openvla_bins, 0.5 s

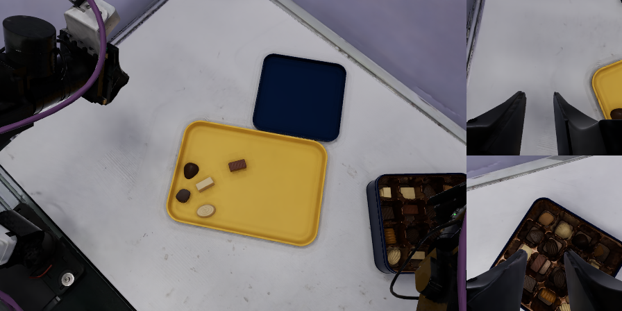R 373 77 587, 69 -32 65, 54 82 -17, 38. L -203 -146 649, 43 -49 76, 85 51 -16, 28. Camera 762, -2 -28 -96

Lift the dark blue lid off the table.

73 140 121 177 78 126 164 183 126 148 116 117 116 82
